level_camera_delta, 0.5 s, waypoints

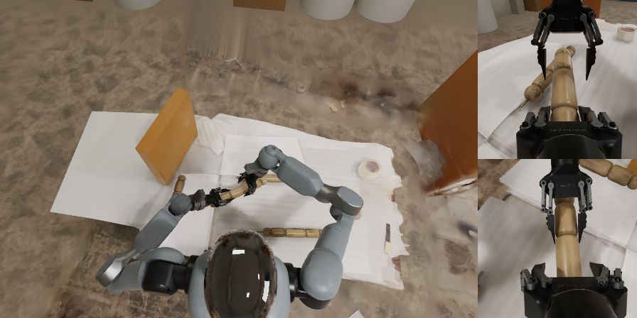R 17 1221 437, -41 90 -17, -39 0 92, 76. L -36 1245 417, 75 56 35, 42 1 -91, 48. Camera 1360, 0 89 45, 100 0 0

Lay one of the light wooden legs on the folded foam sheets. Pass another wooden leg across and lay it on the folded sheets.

R597472488500538503526 L391500469500454499457
